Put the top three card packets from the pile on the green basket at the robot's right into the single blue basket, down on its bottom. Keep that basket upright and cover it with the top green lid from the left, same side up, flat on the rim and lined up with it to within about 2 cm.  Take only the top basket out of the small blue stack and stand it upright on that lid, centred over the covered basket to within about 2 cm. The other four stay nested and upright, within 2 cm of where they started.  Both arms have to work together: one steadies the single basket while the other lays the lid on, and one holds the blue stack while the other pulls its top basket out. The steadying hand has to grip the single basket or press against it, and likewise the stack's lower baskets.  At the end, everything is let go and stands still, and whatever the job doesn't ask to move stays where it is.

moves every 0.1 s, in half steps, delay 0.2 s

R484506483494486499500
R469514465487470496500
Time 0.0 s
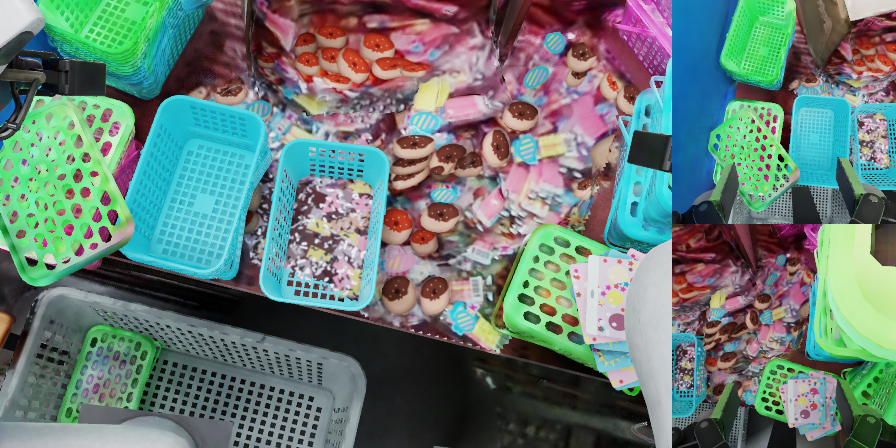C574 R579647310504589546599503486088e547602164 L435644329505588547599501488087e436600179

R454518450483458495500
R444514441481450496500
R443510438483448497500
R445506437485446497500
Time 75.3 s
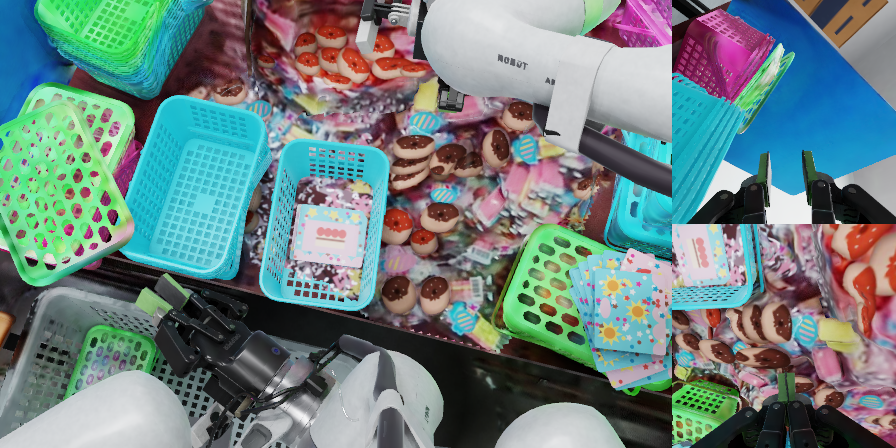C574 R535703349501599485517514598000e593594263 L447698290419493558468423445031e482593206

R477494486494494509500 L459532510459480532500
R477494486494494509500 L454530517459482532500
R477494486494494509500 L453526521463484529500
R477494486494494509500 L463518519472488524500
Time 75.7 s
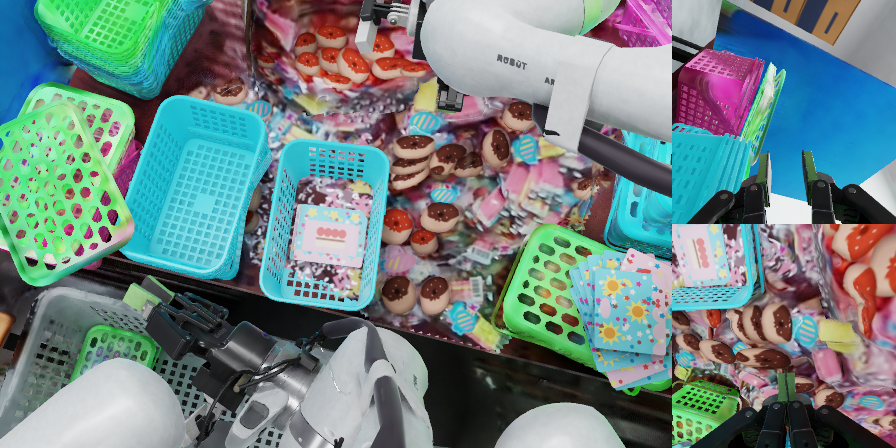C574 R535703349501599485517514598000e593594263 L442702291415493552485409462031e488596209

R480494490495496507500 L467514520477492519500
R486496492497496505500 L471510520481494516500
R491496498 L473510517482496514500
R495496497 L474510515484496511500
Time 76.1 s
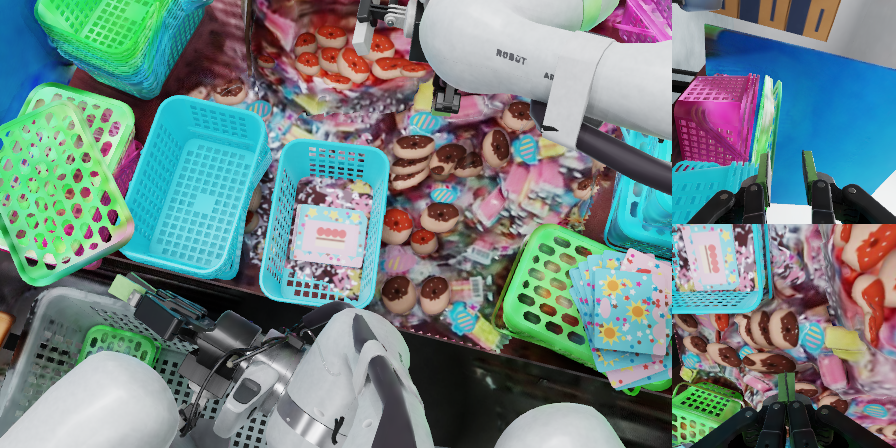C574 R533702347498599483514517598000e593594263 L436704294413491549497403476031e494601211

R498496498 L480508512487496509500e522514520
R498496498 L480508512489498508500e520512521
R498496498 L480508512491498506500
R498498498 L478510512491498506500
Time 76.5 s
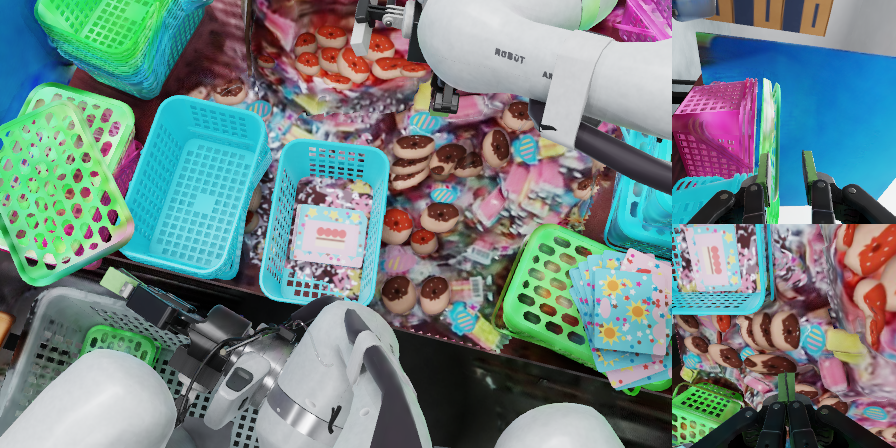C574 R532702347497599483513517598000e593594263 L434704295414490549503401484031e496602213

R498498498 L480508512491498506500
L483508509494500503500
L489508506
L493506503
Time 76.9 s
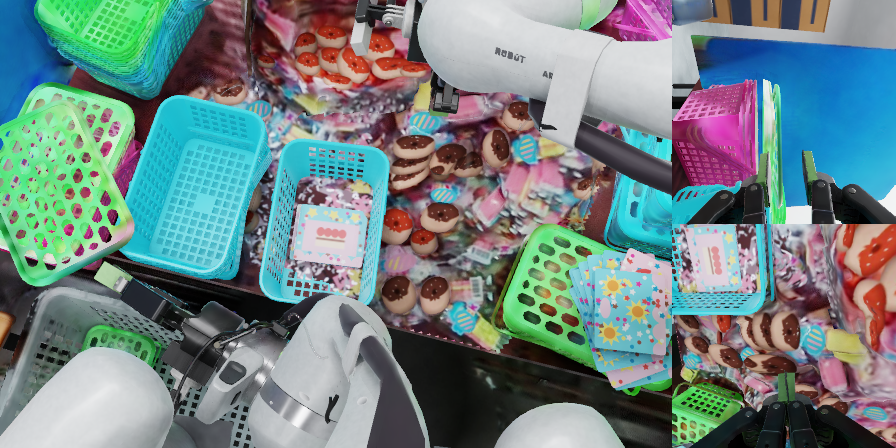C574 R532702347497599483513517598000e593594263 L432705297414490550505401488031e497602215

L494506503
L495506505
L495506505
L495506505
L494504503
L494504503
L494504503
L494504503
L494504503
L494504503
L494504503
L494504503
L496502503
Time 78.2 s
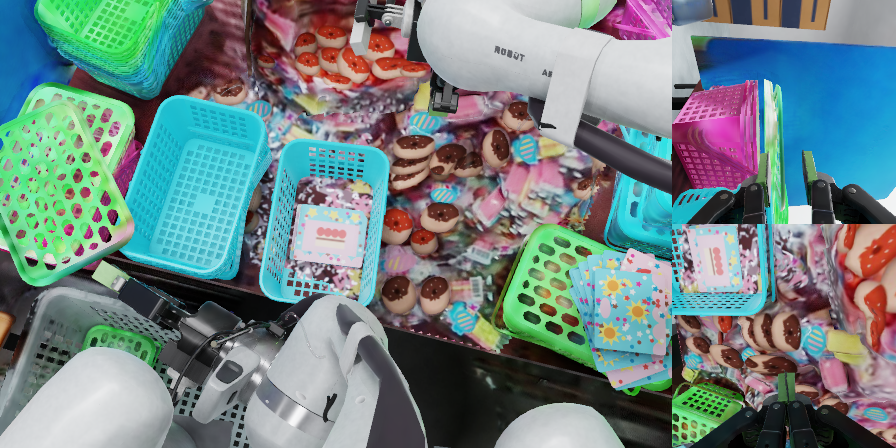C574 R532702347497598483513518598000e593594263 L431705297414490550505401489031e497602215

hold
hold
L504502501
L504502501
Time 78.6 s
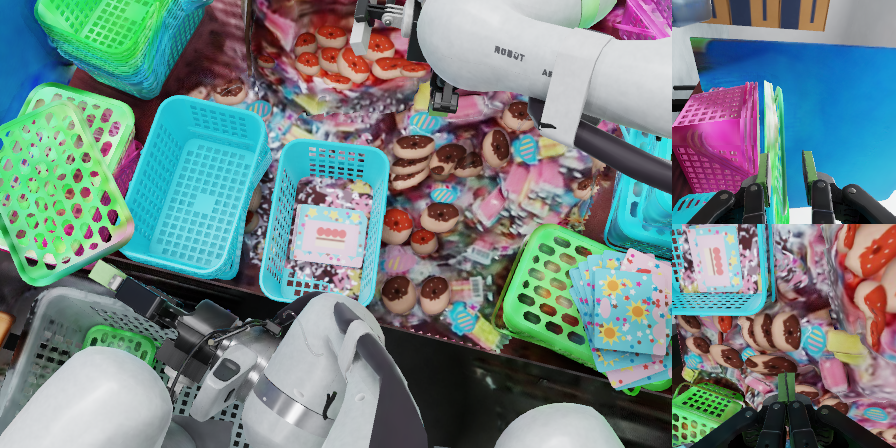C574 R532702347497598483513518598000e593594263 L430705297414489550506401489031e498603215

L504502501
L504500501
L504500501
L504500501
L504500501
L501500506500506500500
L496500509498512502500
L492500512498518502500
L484498513500522502500
L484496511502522502500
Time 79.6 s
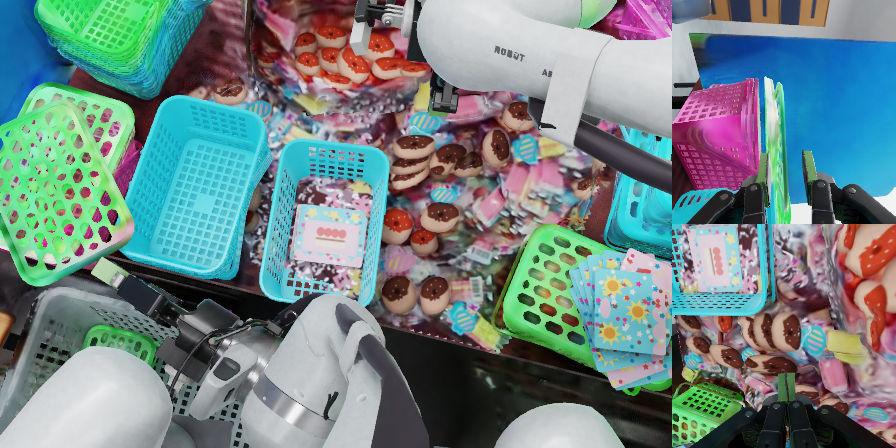C574 R532702347497598483513518598000e593594263 L430706298415490552506401490031e498603214

L484494511504522501500
L489494508504520499500
L491494508504518499500e495502483
L493494507504516499500e496500489
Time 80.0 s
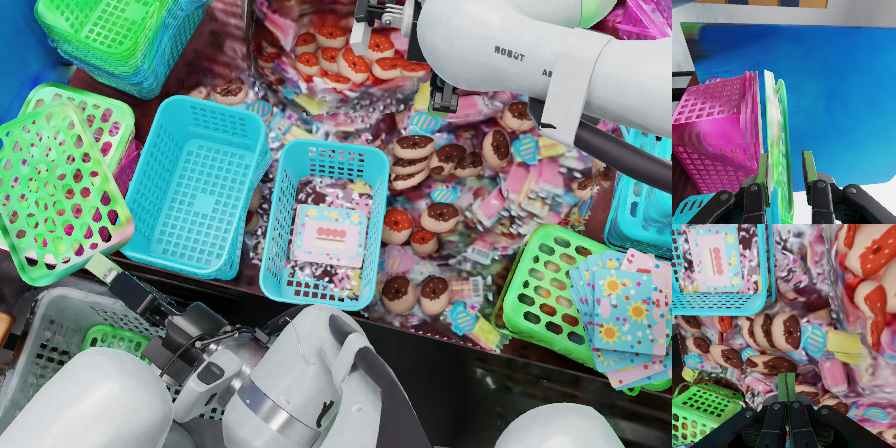C574 R532702347497598483513518598000e593594263 L428706300420489559507401491031e498604213

L493496505504514499500
L491498504504512497500
L491498504504512497500
L491498504504508497500
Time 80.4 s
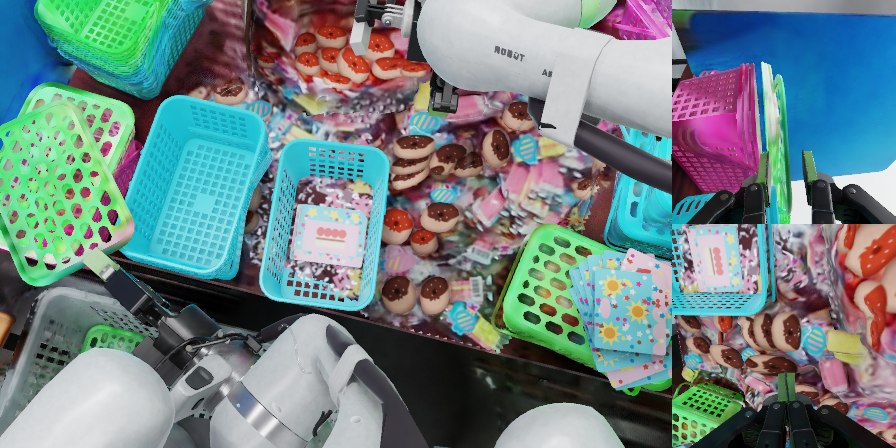C574 R532702347497598483513518598000e593594263 L428706301425488565507401491031e498605211

L494496503504506497500e497498496
L496496503504506497500
L498496500504504497500
L496496499504504497500
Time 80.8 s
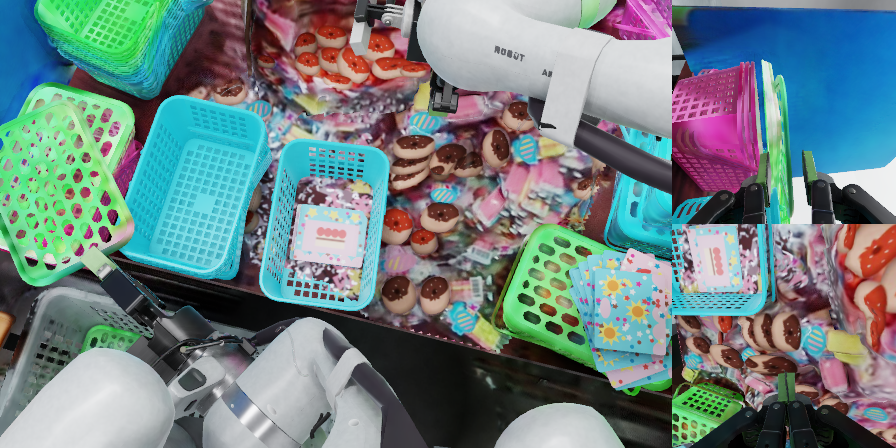C574 R532702347497598483513518598000e593594263 L427706302426488567507401491031e498605211

L496496499504504497500
L496496499504504497500
L495496497503502495500
L493496497505502495500
L493496497505502495500
L495496497503502495500
L495496497
L495496497
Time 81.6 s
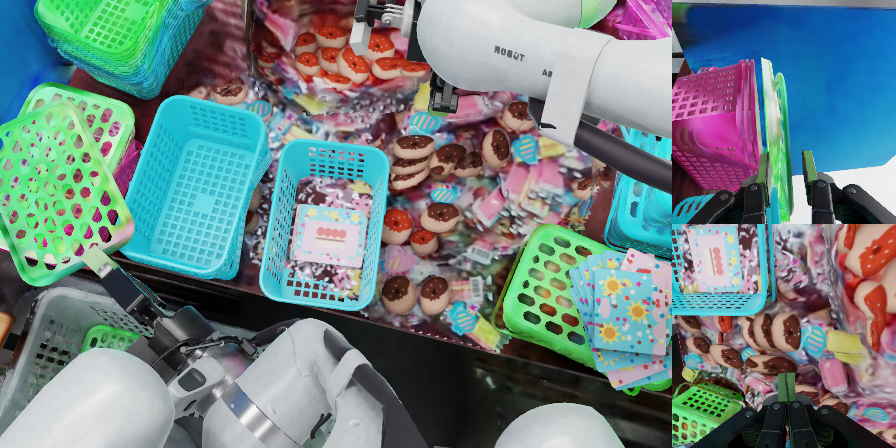C574 R532702347497598483513518598000e593594263 L427706302427488567507401491031e498606211

L495496497
L495496497
L495498497
hold
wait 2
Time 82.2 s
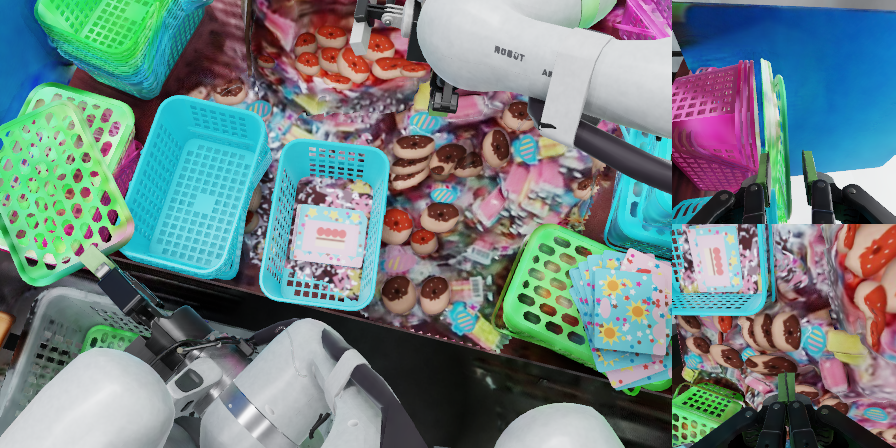C574 R532702347497598483513518598000e593594263 L427706302427488567507401490031e498606211

hold
hold
hold
hold
hold
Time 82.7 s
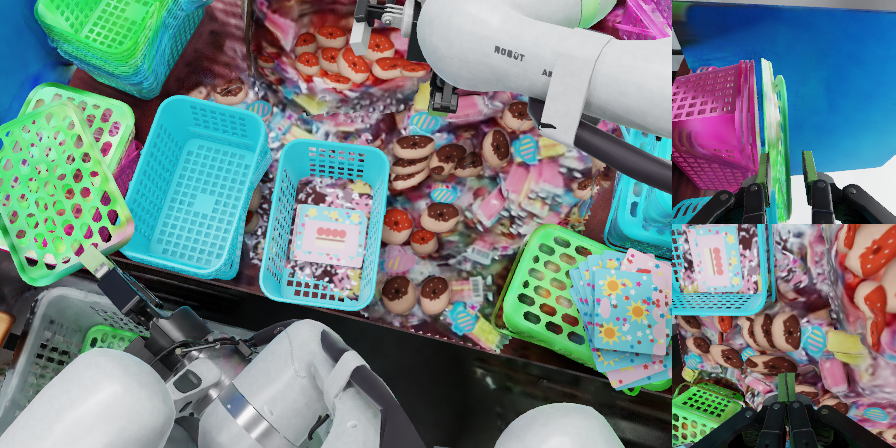C574 R532702347497598483513518598000e593594263 L427706302427488568506401489031e498605211

hold
hold
hold
hold
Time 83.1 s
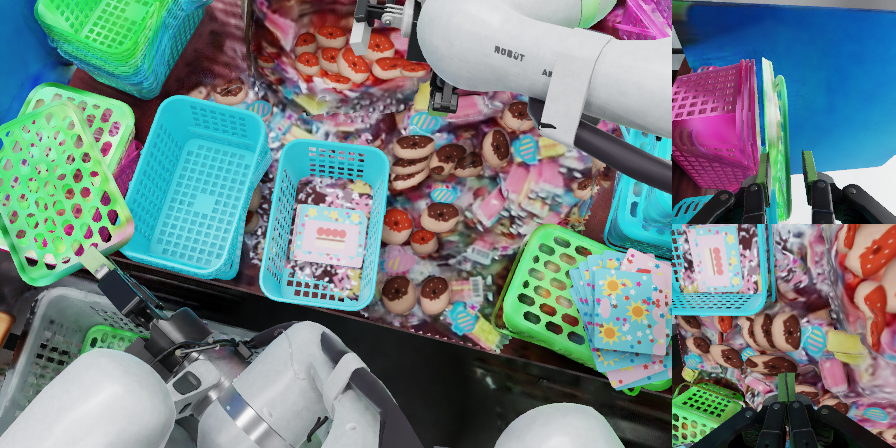C574 R532702347497598483513518598000e593594263 L427706302427489568506401490031e498605210

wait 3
Le499516472
Le493530444
Le489542419
Le485556399
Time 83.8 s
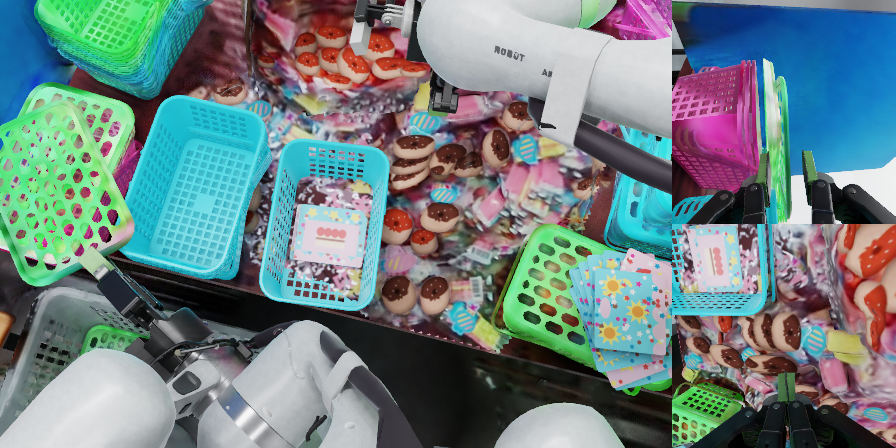C574 R532702347497598483513518598000e593594263 L427706302427490568505401490031e497605210

L501496508503502506500e485572389
L500494512503502507500e485582387
L501494516505502507500e483590387
L501494518505502507500e477592392
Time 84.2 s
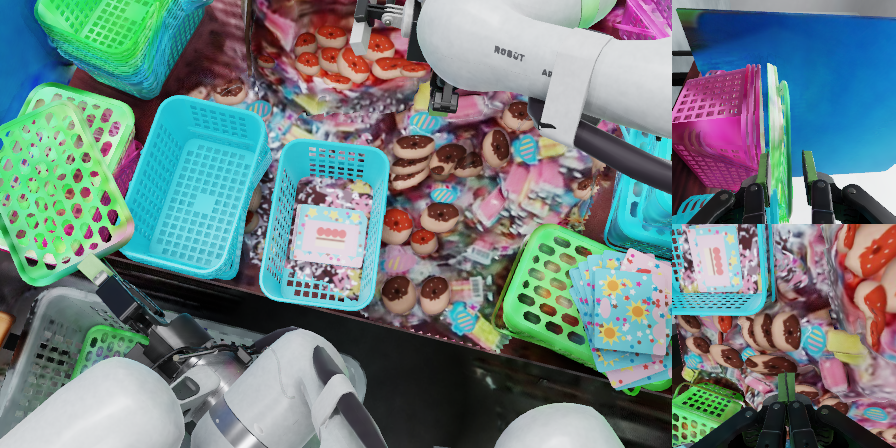C574 R532702347497598483513518598000e593594263 L427706300427492567503400491031e493606201

L502494520505500505500e472594395
L501496518503500506500e476582415
L499494518503502506500
L497494517503500506500
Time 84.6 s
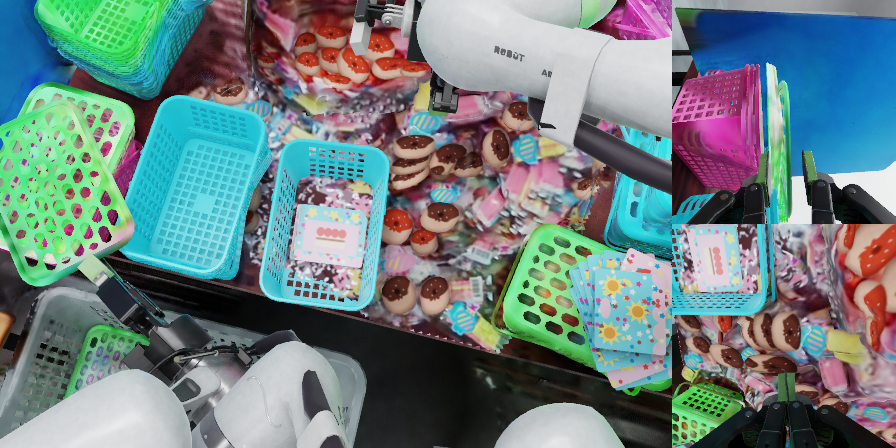C574 R532702347497598483513518598000e593594263 L427706300427491567503400491031e489613189

L490494512503498506500
L487496509501496506500
L487496509501496506500
L487498509501496506500
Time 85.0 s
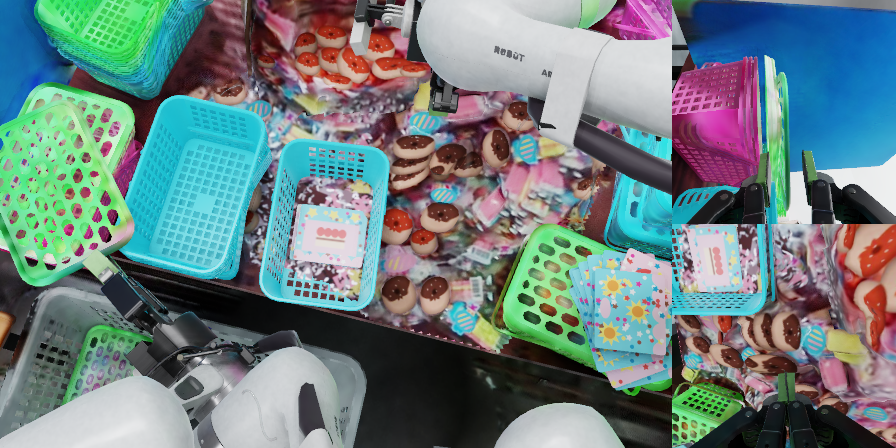C574 R532702347497598483513518598000e593594263 L428706301428490569503401490031e487617183

L487498509501496506500
L487498509501496506500
L487498509
L489498508
L492498510
L498498509
L499500506
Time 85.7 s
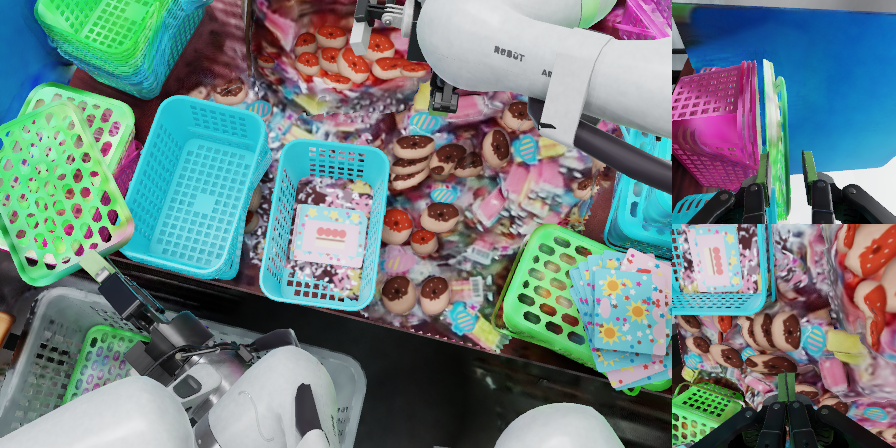C574 R532702347497598483513518598000e593594263 L427706301427489568505401490031e487619183

L501502504
L502504502
L502504502
L502504502
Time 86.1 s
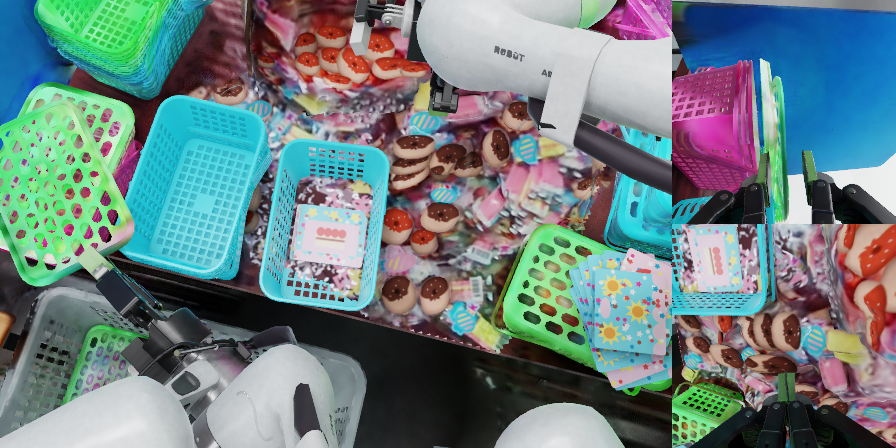C574 R532702347497598483513518598000e593594263 L427705302428488568506401489031e487620182

L502504502
L502504502
L502504502
L503502504
L505502503
L504502501
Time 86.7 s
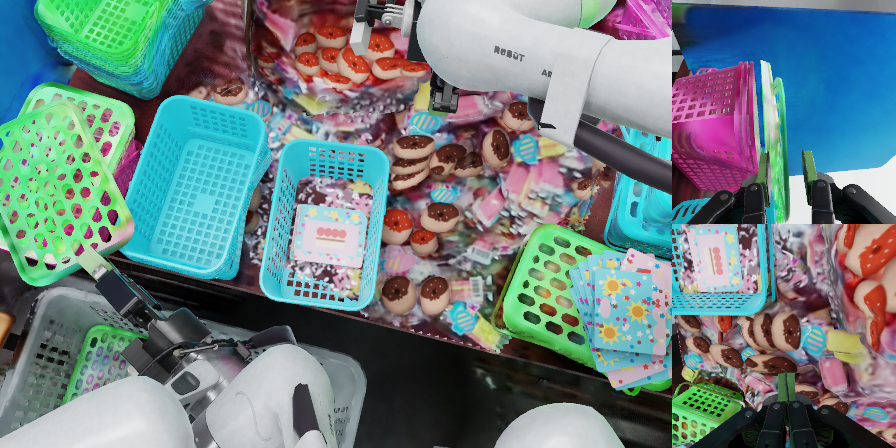C574 R532702347497598483513518598000e593594263 L426705302427488568506401490031e487621182

L504502501
L504502499
L504502499
L504502499500500500468
L504502499500500500468
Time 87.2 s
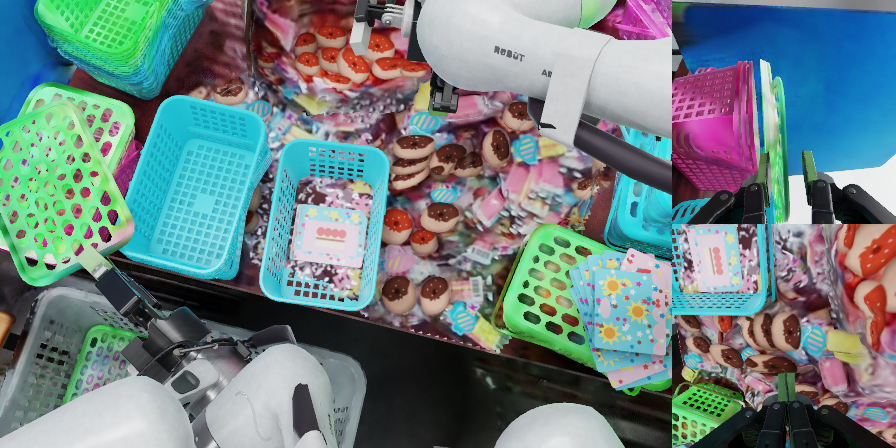C574 R532702347497598483513518598000e593594263 L426705302427488568506401489031e487621182

L504502499500500500470
L504502499500500500485
L504502499
hold
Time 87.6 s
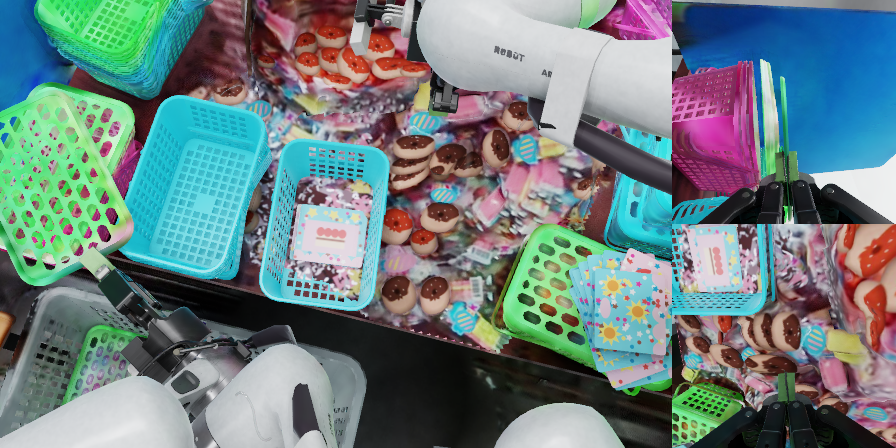C574 R532702347497598483513518598000e593594263 L426705302427488568506401489004e487621182

hold
hold
hold
hold
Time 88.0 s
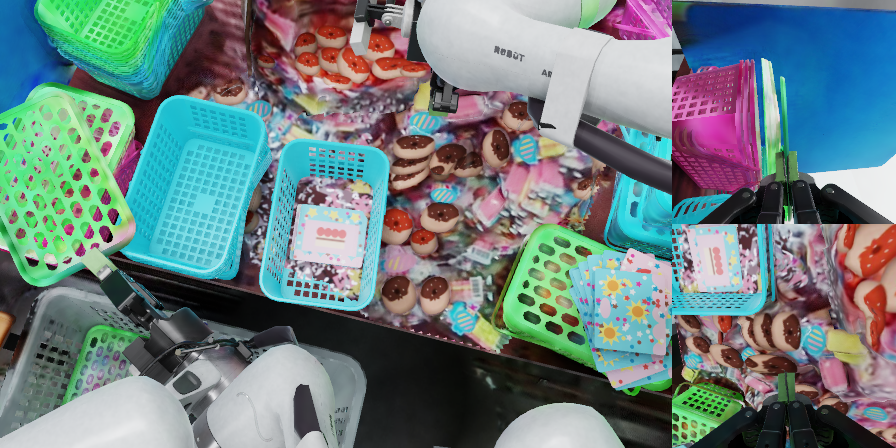C574 R532702347497598483513518598000e593594263 L427706302427488568506401489004e487621182

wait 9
L510494500500494500496
L520488500498488500496
L540480494493482497496
L553474488491476496496
L567474477485480495496
L575476465479488496496
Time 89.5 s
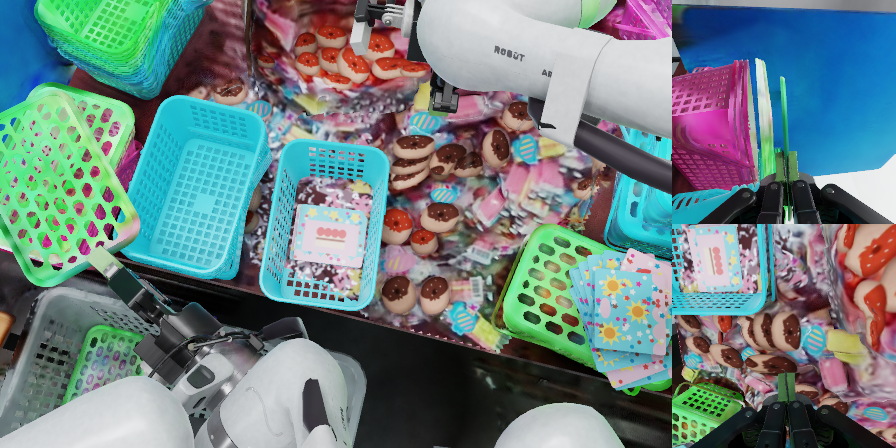C574 R532702347497598483513518598000e593594263 L430703302424487563508401490004e488620183

L580482458481502496496
L581484456483514497496e420394528
L582486460489526498496e418410518
L581488464494532499496
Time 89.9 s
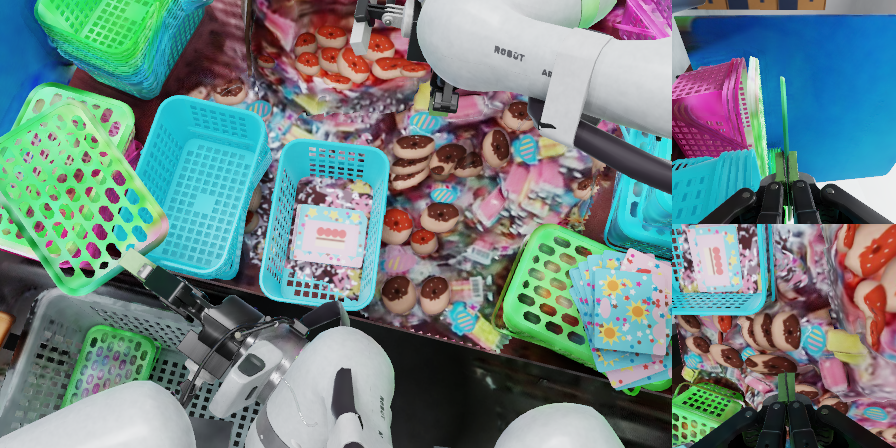C574 R532702347497598483513518598000e593594263 L441700299418492557507400496004e484613185

L581492468498538498496
L583492474502540498496
L583494476506542497496
L585498476506544497496
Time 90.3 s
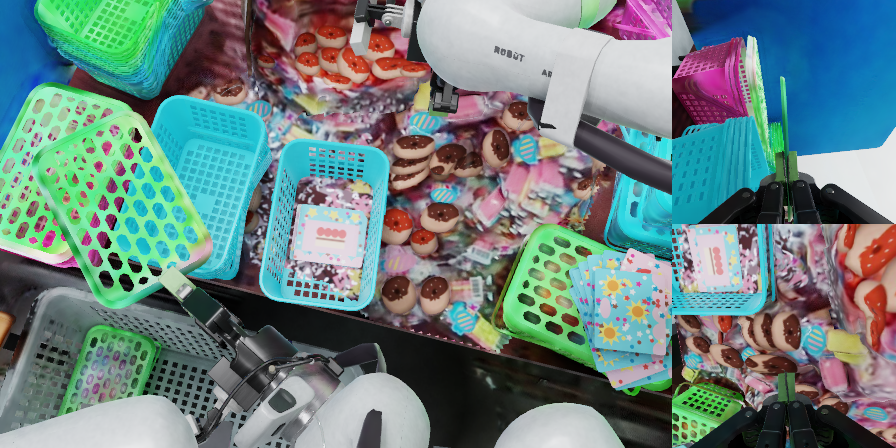C574 R532702347497598483513518598000e593594263 L453699294427494568507400498004e474606184

L585500478506546497496
L587502477506546497496
L588504479504546497496e463482499
L588504479504544497496e465484500
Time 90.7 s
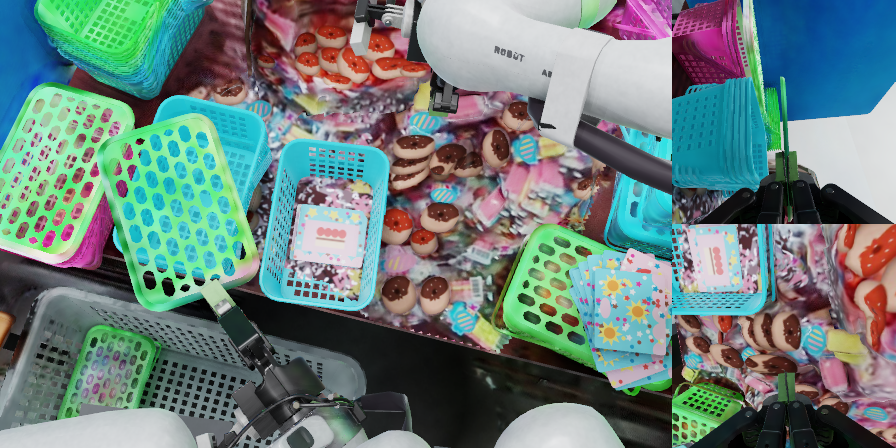C574 R532702347497598483513518598000e593594263 L465700291441493580506400495004e467605180

R470506504 L584506482502542498496
R442512507 L578508483499540496496
R432514509 L562506486497534496496
R413520513 L559510489495532497496
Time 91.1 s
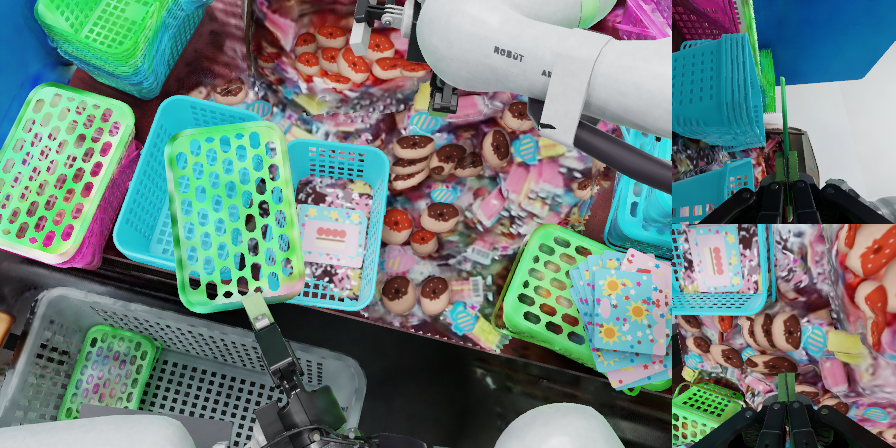C574 R531702347497598483513518598000e592594263 L477701288457491590506400492004e463606178

R406524520 L559512489495532495496
R419520524 L551512490495530495496
R417522526 L551516490493528493496
R421522525 L549520489491526494496
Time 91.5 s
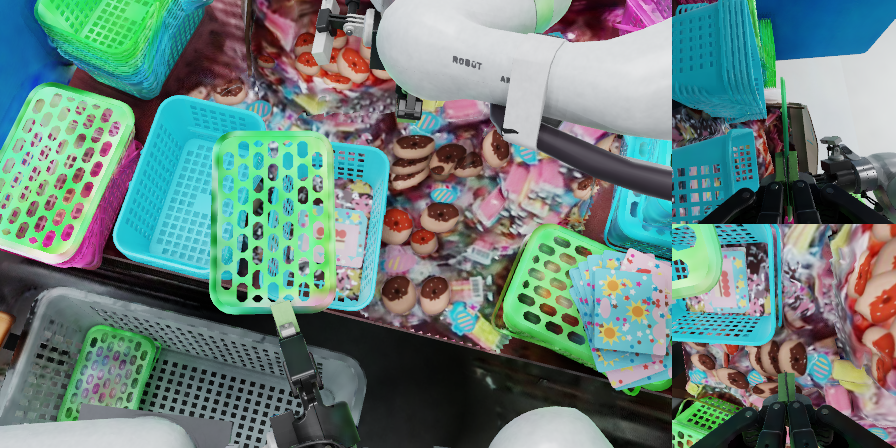C574 R521704346498598482511518598000e588595268 L485702286468492595505400493004e460606177

R427522524498506502500 L545520491491522494496
R434526517498506502500 L539522493490518492496e501482514
R441528511499506504500 L535524493490516492496e507482517
R449530508499506504500 L531528494488512490496
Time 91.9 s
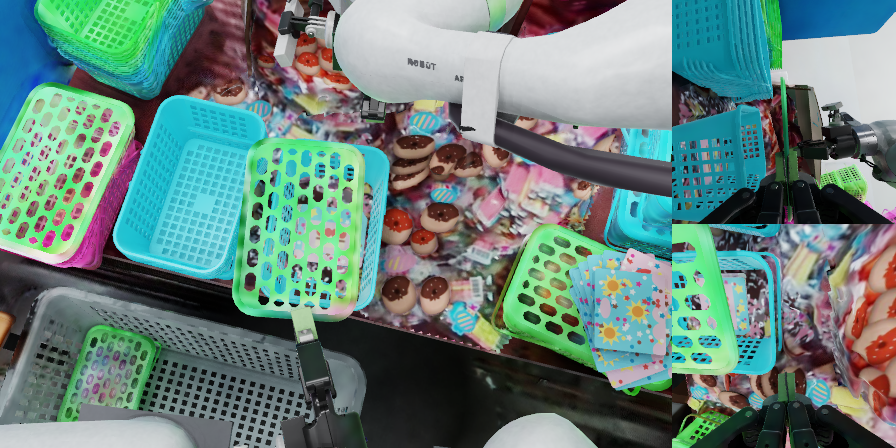C574 R512706347500599483512517598000e583596273 L490705285476495597505400496004e459606176

R459528510499504504500 L524526496488510492496
R465528509499504504500e509536535 L518518497490508492496
R469526508e510534533 L514512497495506493496
R469528508 L509508496495506493496
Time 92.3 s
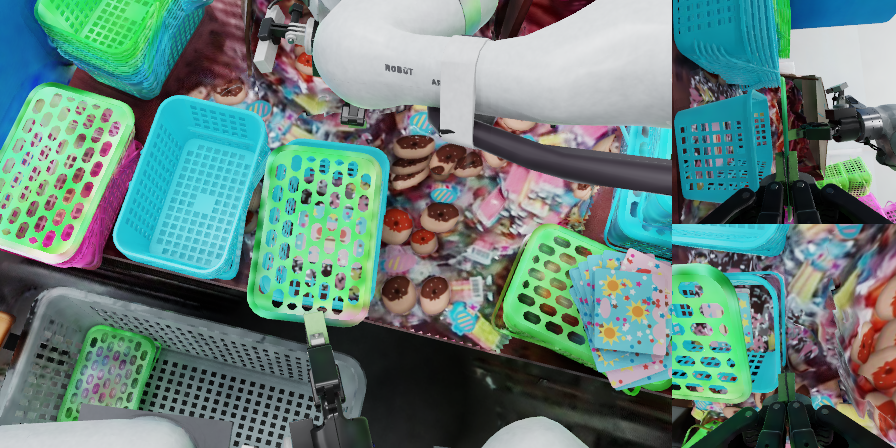C574 R507708346500598482512518598000e581597275 L494708284480499598503400500004e460606177

R471530508 L509506496495506495496
R471530506 L509506496495506495496
R473530507 L509506496495506495496
R477528508 L509506496495506495496
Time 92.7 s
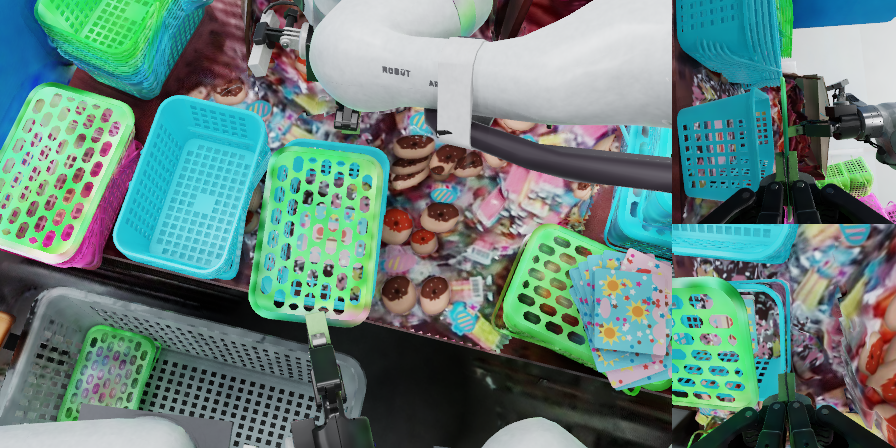C574 R505710345498598481513519597000e581598276 L494708284480499598503400500004e460606177

R482526512 L509506496495506495496
R484524513 L509506496495506495496
R487522515 L506506497495504495496
R487522515 L502504498495502495496
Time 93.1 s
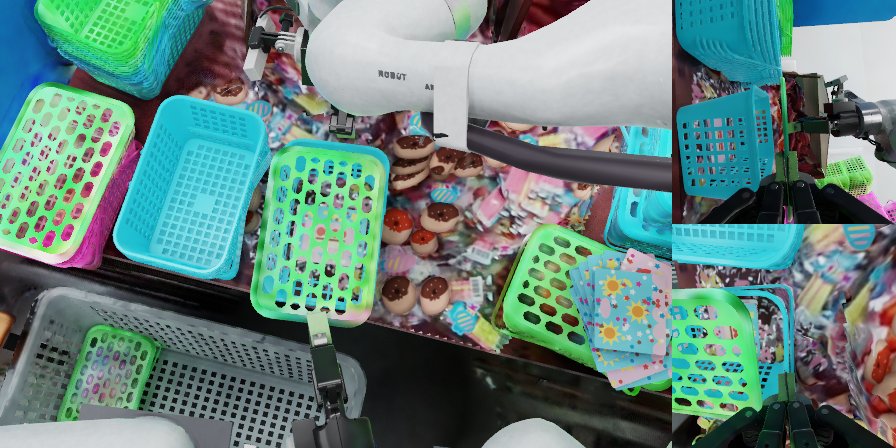C574 R503711344498598480513520597000e581598277 L495708284481500598502400500004e460606177

R486520511 L498504498
R488516512 L496502501
R490512512 L494500501
R492512514 L494500501
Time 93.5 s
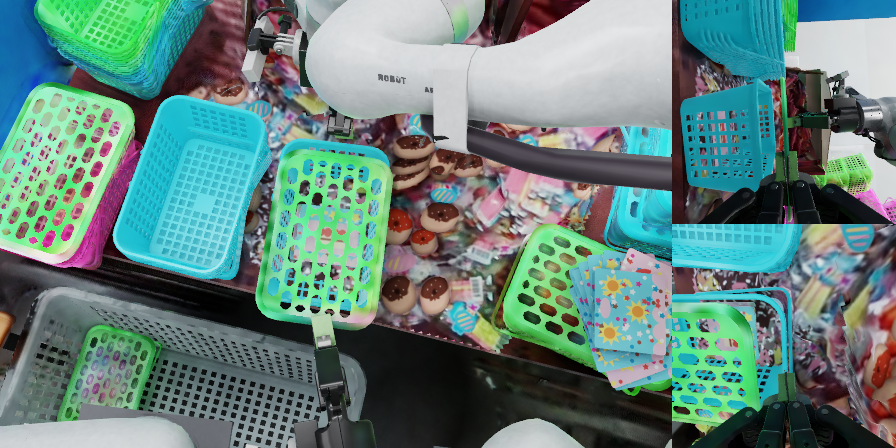C574 R503712344498598481513519597000e581599278 L496709284482501598500400501004e461605178

R492510514 L494500501
R492510514 L494500503
R492510514 L494500503
R492510514 L494500503
R492510514 L494500503
R492510510 L496500501
R491508508 L494500501
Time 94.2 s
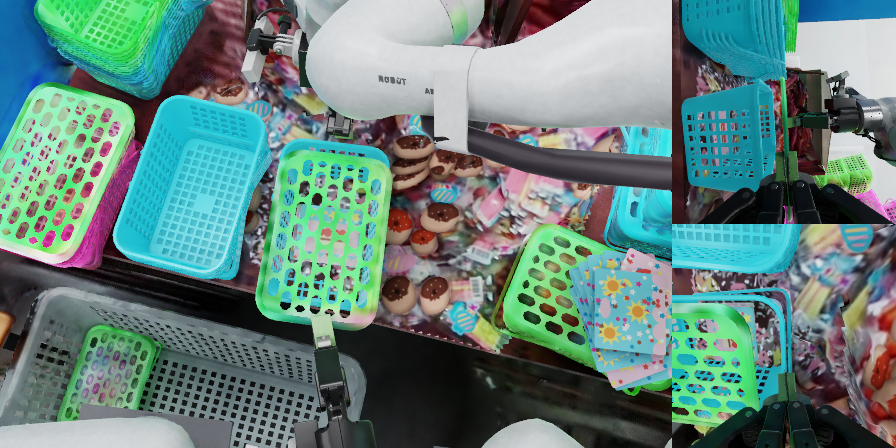C574 R503712344498598481513519597000e581600278 L496709284482501598500400502004e461605178

R495504507 L494498501
R497500507 L494498503
R500498508 L496498503
R500496508 L496498503
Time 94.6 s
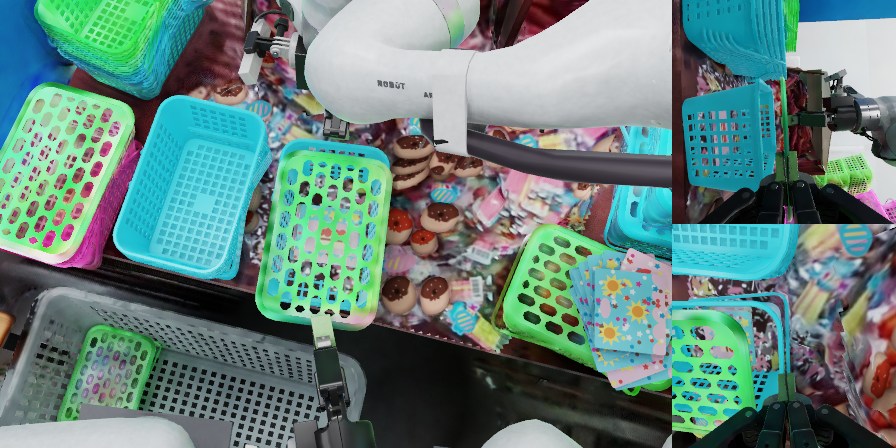C574 R502714345498598482513518597000e582601279 L496709284482502598500400502004e461604178

R499496506 L496498503
R501498506 L496498503
R501498506 L496498503
R501498506
R501498506
R501498506
R501498506
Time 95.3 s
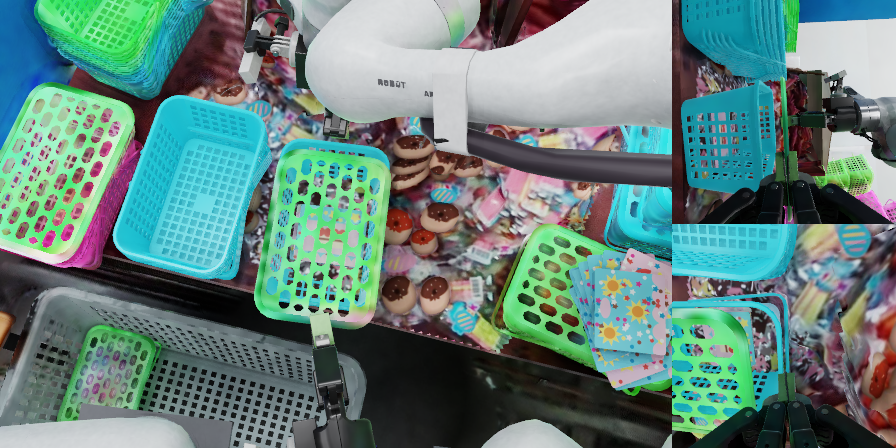C574 R502714345497598482514518597000e582601279 L495709284482502598500400502004e461604179

R499498504
hold
hold
hold
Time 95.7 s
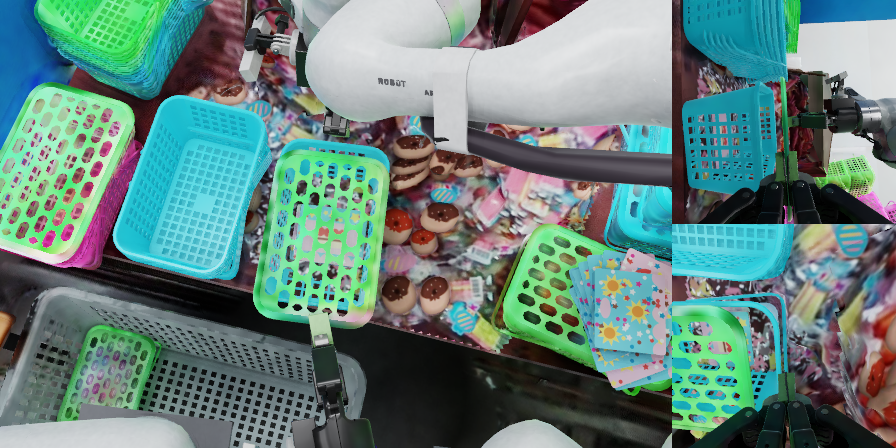C574 R502714346497598482514518597000e582601280 L495709284482503598500400503004e461603179

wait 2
R501506496 L502504502
R501512494 L503510504504500499496
R500518490 L503514506
R500522488 L504516509
R498520488 L505518513506498501496
R498520488 L505520515508498500496
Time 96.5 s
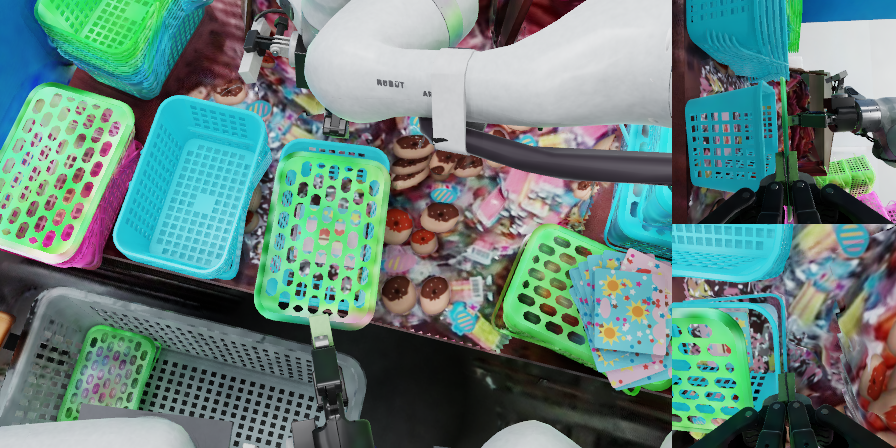C574 R502715345498598482514518597000e581602280 L495710284483503598499400503004e461604179

R498518488 L507520515508498500496
R500516490 L509520513508498499496
R500512490 L510518510508498499496
R500510490 L510518508508498499496
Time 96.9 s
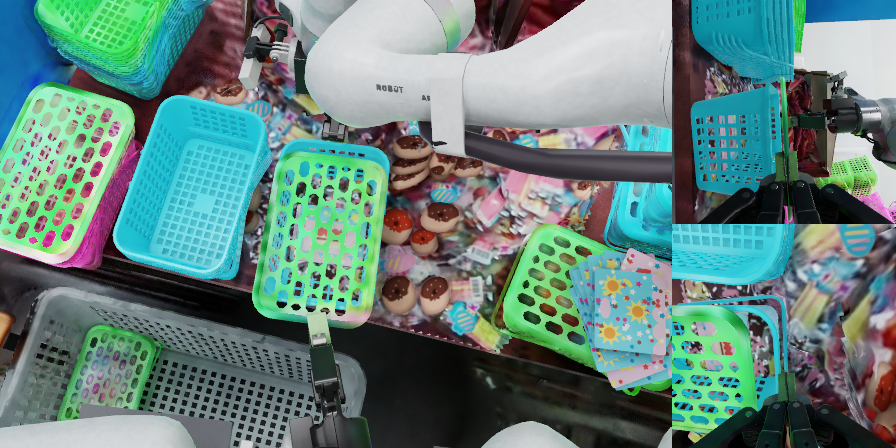C574 R501717345498598481514519597000e581603281 L494712285483503598499400503004e463605178

R500510490 L510516508506496501496
R500510490 L508514509506496501496e525536483
R500510490 L506512511506496501496
R500510490 L506512511506496501496
